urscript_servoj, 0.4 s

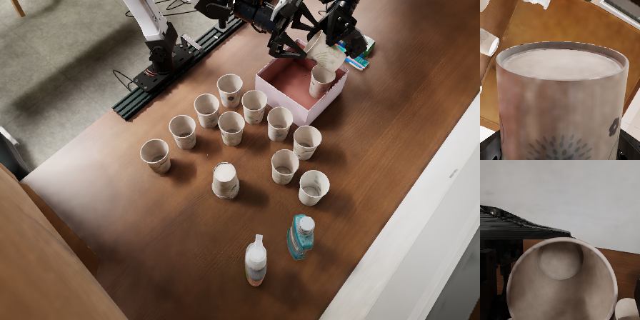R joints 31 73 38 24 16 2, 379 -82 264, 95 23 -21, 24 -97 2, 92. L joints -23 111 63 46 53 -115, 406 -69 250, 24 -97 -2, 45 9 89, 66. Camera 665 -661 871, -30 35 -89, 76 65 0
servoj([0.5404, 1.2760, 0.6641, 0.4171, 0.2844, 0.0430]) # right
rq_move(9) # right
servoj([-0.3999, 1.9357, 1.0942, 0.7969, 0.9305, -2.0050]) # left
rq_move(78) # left

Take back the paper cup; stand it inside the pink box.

rq_move(25) # right
rq_move(93) # left
